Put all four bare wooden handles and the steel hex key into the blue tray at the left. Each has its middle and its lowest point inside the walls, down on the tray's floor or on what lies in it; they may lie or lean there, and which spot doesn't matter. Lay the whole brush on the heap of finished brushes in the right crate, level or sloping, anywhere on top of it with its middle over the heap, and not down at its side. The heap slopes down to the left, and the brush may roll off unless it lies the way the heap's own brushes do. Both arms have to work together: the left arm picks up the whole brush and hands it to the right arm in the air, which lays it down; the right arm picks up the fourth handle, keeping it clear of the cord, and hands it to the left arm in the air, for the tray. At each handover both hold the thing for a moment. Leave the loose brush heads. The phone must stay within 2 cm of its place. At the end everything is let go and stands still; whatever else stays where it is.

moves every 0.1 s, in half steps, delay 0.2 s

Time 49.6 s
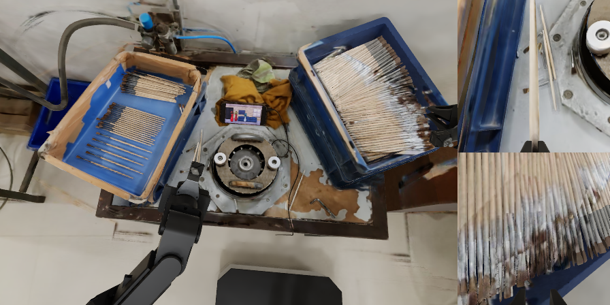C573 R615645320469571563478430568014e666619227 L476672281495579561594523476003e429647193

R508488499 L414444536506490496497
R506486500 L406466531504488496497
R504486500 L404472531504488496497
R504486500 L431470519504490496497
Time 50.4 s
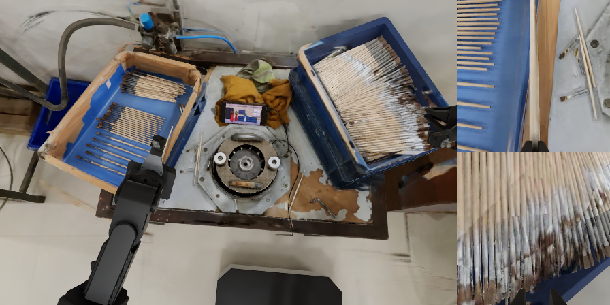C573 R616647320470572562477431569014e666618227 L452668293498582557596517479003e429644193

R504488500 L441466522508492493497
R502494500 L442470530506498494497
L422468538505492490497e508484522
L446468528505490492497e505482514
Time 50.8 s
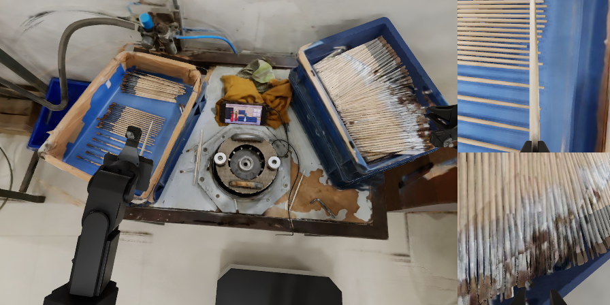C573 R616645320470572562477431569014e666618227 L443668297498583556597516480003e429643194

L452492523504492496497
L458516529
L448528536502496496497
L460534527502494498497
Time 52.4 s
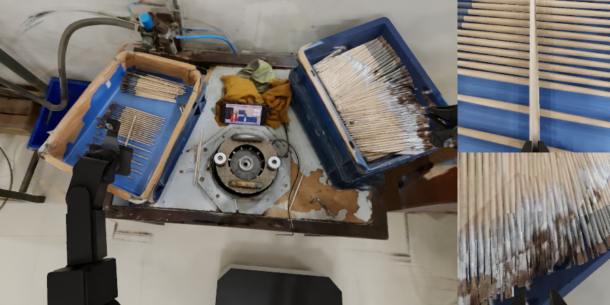C573 R616645320470572562477431569014e666617227 L428688307500583556598511484003e433647202

Re500490498 L498492504
R506500500 L498484504
L498484504
L498484504
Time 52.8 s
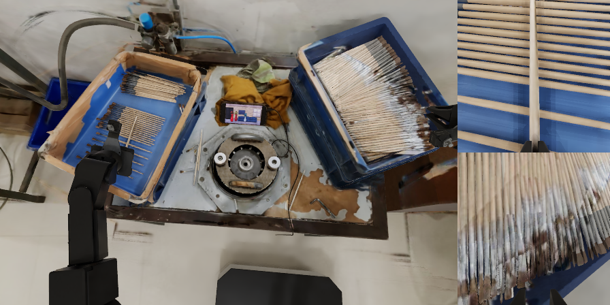C573 R616645320470572562477431569014e666616227 L428689307500583556598511484003e433647202

L498484504
L498484504
L498484504
L498484504
L498484504
L500488502
L500490502
L500490502
L500490502
L500490502
L500490502
L498490502
L498492502
L498494500
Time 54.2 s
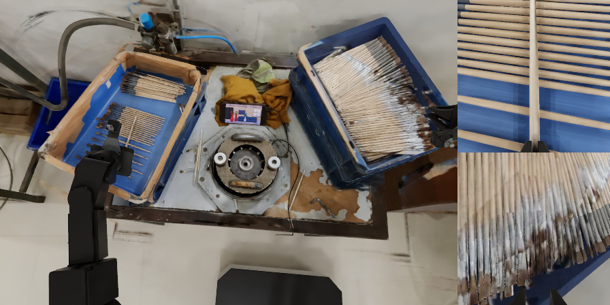C573 R616645320470572562477431569014e666616226 L428689307500583556598511484003e433647202

hold
hold
hold
L498496500
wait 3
L498498500500498500514
L498498500500500500512
L500498500500500500509
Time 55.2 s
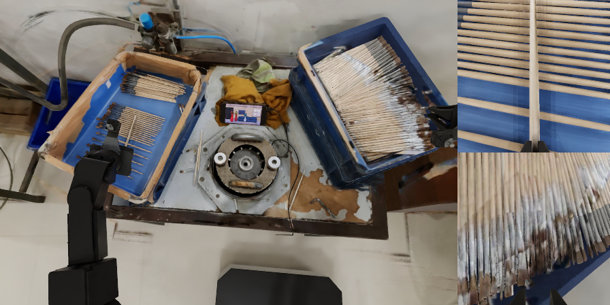C573 R616645320470572562477431569014e666616226 L428688307499582557598511485005e433647202

hold
hold
hold
L500480500500500500507
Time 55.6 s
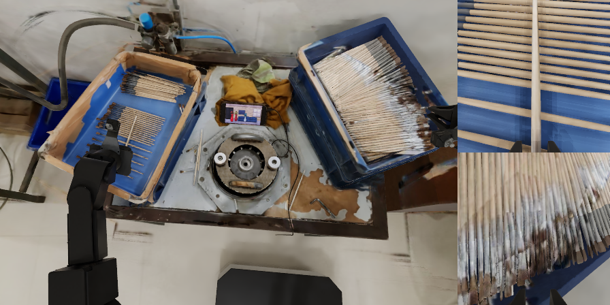C573 R616645320470572562477431569014e666616226 L428688307499582557598511485014e433647202

L500460500500500500507
L504418494502500500505
L509392485
L544392471
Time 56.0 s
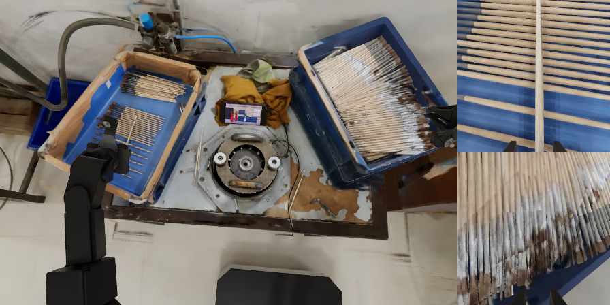C573 R616645320470572562477431569014e666616226 L428679307498583555598512485020e432645201

L565408453504500496500
L581454450
L583484460500504500500
L581504460
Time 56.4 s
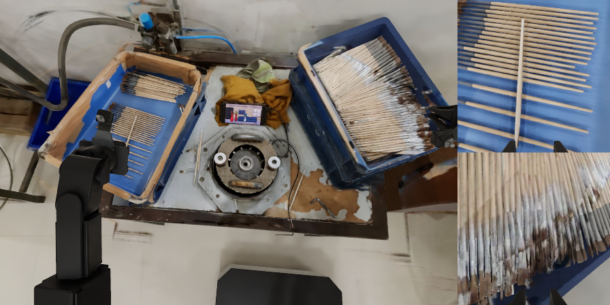C573 R616645320470572563477431569014e666616226 L437663301499582557599510488021e430642198

L556508468496506500500
L554506466
L555506462496498498500
L573508457
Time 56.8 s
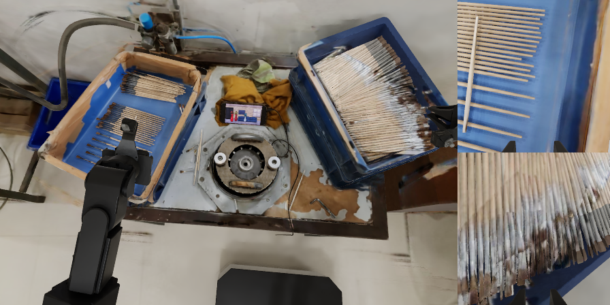C573 R616645320470572563477431569014e666616226 L450663295499582557599508489021e429642195

L560506470
L558510468496504500500
L560512464e500488498
L577512460496504498500e502486504
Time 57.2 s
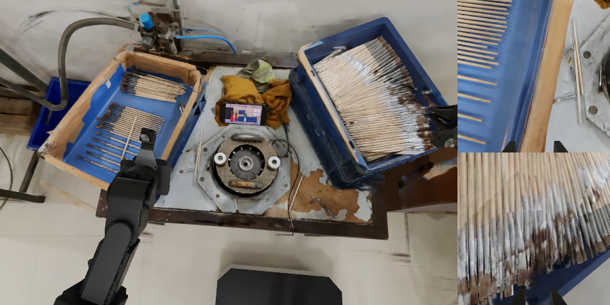C573 R616645320470572562477431569014e666616226 L461663289499583556599507491021e429642194

L558510466496506500500
L550524474496504500500
L554548476494498498500
L568560473492502499500
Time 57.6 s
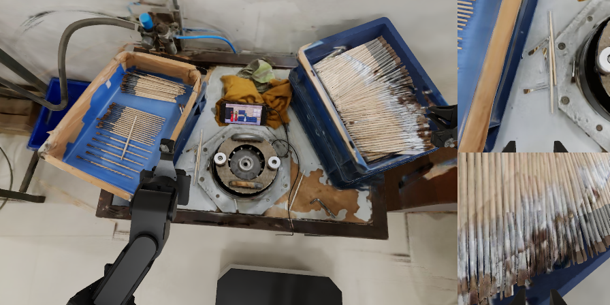C573 R616645320470572562477431569014e666616226 L470664285499583556600505494021e430641196

L559552480492508501500
L534558496494506500500e505500514
L508572505494500498500e503502508
L500590504488500499500
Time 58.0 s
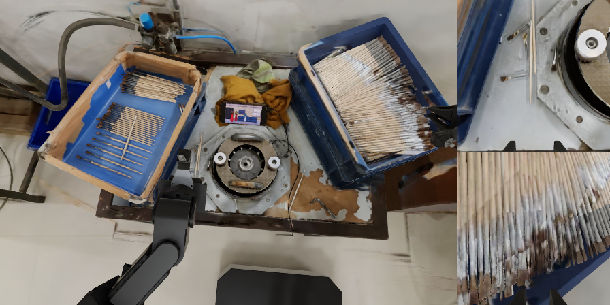C573 R616645320470572563477431569014e666616226 L478671283500583555600504493021e430643198

L496564504492498499500
L494574504490496497500
L495580512494498496500
L491596513490498497500
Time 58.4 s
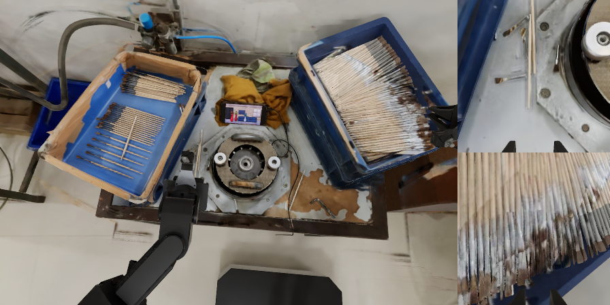C573 R616645320470572563477431569014e666616226 L477681285500584554600504494021e431644199

L494578506488498497500
L495572510490498499500
L495578518494498498500
L493596517490498497500
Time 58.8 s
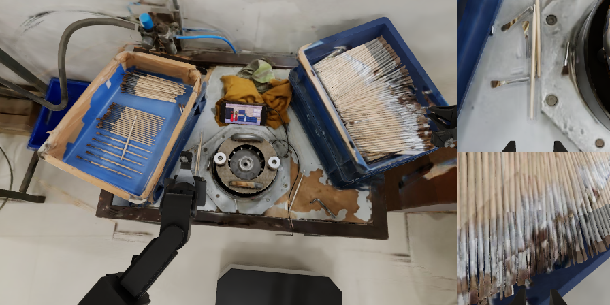C573 R616645320470572563477431569014e666616226 L475693289501585553600503494021e432648200

L496574506490498499500
L499562510492498499500
L503556516
L503564514494498500500
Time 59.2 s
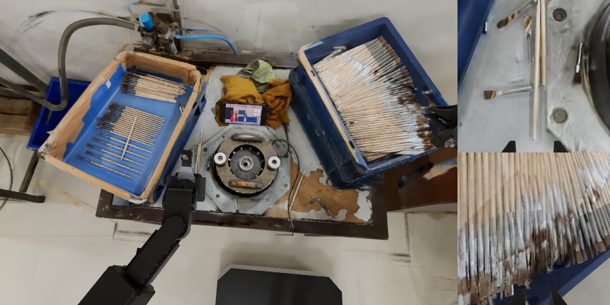C573 R616645320470572563477431569014e666616226 L474703292501585552600502495021e434652203

L503560508494498500500
L502548506
L500544502494500500500
L500540498e506524506
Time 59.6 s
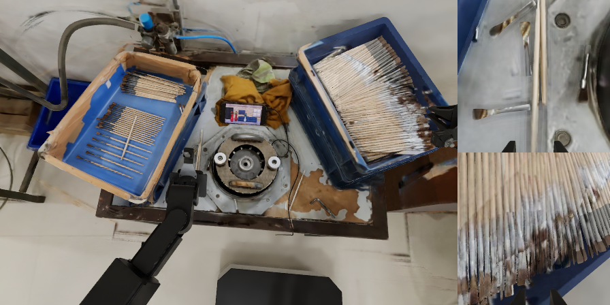C573 R616645320470572563477431569014e666616226 L474711296502586552600501496021e435655206

L504540494e506524504
L506536496
L506526500
L504526500
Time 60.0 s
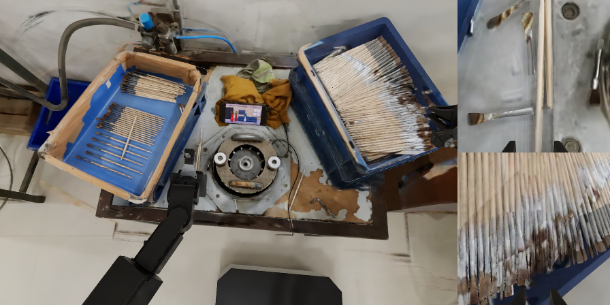C573 R616645320470572563477431569014e666616226 L474716295501586550600502495021e436657206

L504526498
L504522496
L504518496
L504516496
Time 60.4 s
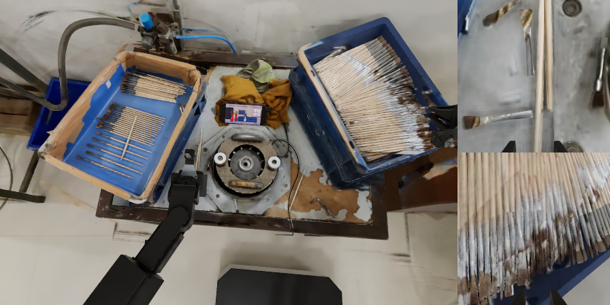C573 R616645320470572563477431569014e666616226 L474717296501586550600501496021e437658207

L506516496
L506516496
L506516496
L506516496
L506516496
L504512498
L502508498
L500504498
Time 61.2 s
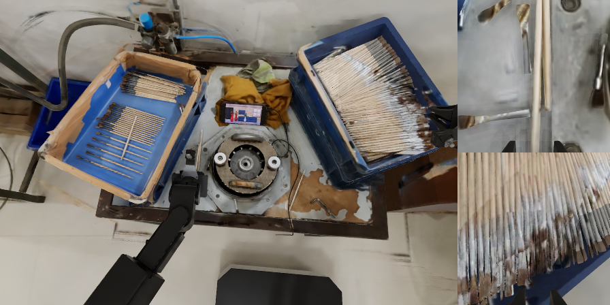C573 R616645320470572563477431569014e666616226 L475718296501587550600501495021e437659207

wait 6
L500506500
L500512502500504500500
L500516502
L498516500
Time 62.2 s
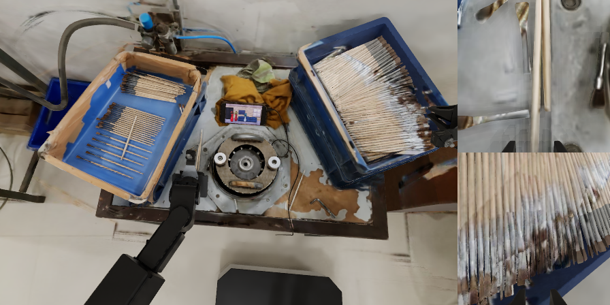C573 R616645320470572563477431569014e666616226 L475720296502587550600501494021e437659207

L500518500
L502514498
L502514498
L502512498
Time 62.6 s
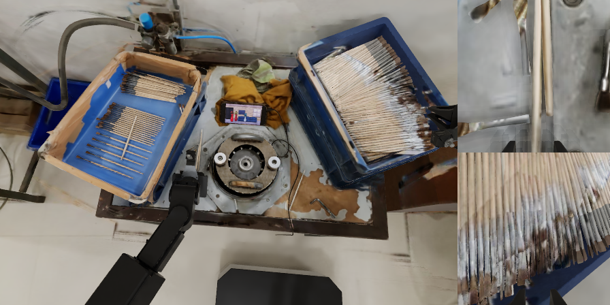C573 R616645320470572563477431569014e666616226 L474722296502587550600501494021e437660207

L502514498
L502516498
L502520498
L500500500500500500500
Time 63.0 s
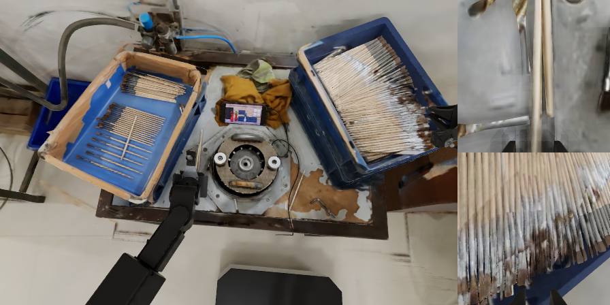C573 R616645320470572562477431569014e666616226 L474722296502586550600501494021e437660207

hold
hold
hold
L500504500500500500488
L500508500500500500488
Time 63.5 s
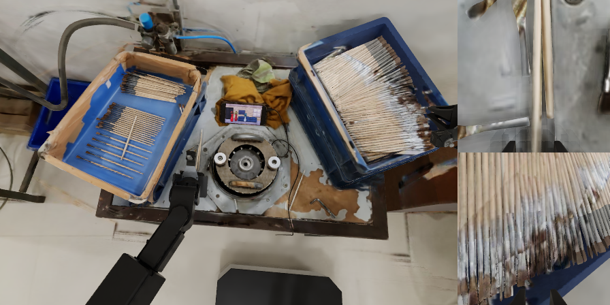C573 R616645320470572562477431569014e666616226 L474722296503586551600501494018e437661207

L500510500500500500493
L502510500
L502508500
L502508498
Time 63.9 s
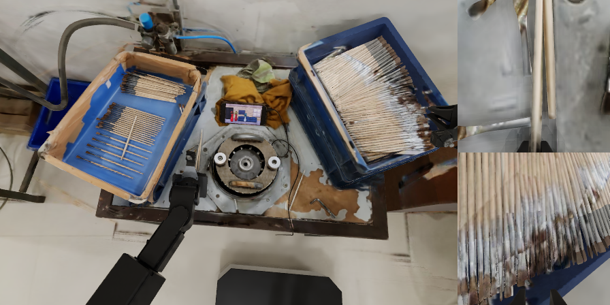C573 R616645320470572562477431569014e666616226 L474723296502586551600501494006e437661207

L502508498498500500494
L502508498498500500494
L504508498
L502508498
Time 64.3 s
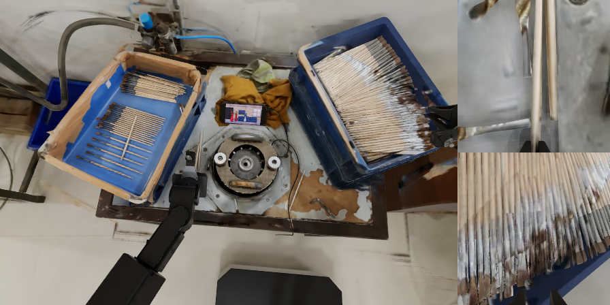C573 R616645320470572562477431569014e666616226 L474723296502586551600501494004e437661207

L504508498
L502508498
L504508498
L504508498
L502508498
L504508498
L504508498
L502508498
L504508498
L502486498
L504464498
L505426484
L504396472
L501370464508504501497
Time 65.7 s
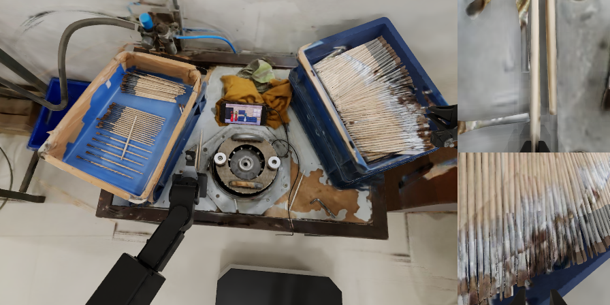C573 R616645320470572562477431569014e666616226 L475720295502588548600501495004e436658206

L501364462506502502497
L515364463504506502497
L522364468504508502497
L518362473506506504497e491466485
